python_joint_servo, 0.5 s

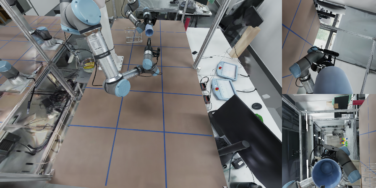R joints 41 -60 80 35 115 120, 431 -94 369, 2 100 7, 0 7 -100, 38. L joints -42 -115 -96 -194 -113 -133, 419 89 401, 11 -99 -10, 30 -6 95, 61. Camera 419 -1139 1000, -3 58 -82, 100 6 0
right.servo_j([0.724, -1.048, 1.394, 0.613, 2.003, 2.091])
right.gripper.move(0.038)
left.servo_j([-0.724, -1.999, -1.675, -3.390, -1.977, -2.320])
left.gripper.move(0.061)

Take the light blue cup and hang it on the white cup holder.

right.servo_j([0.752, -1.095, 1.403, 0.662, 2.019, 2.115])
left.servo_j([-0.661, -1.499, -2.226, -2.783, -1.779, -2.585])
left.gripper.move(0.021)
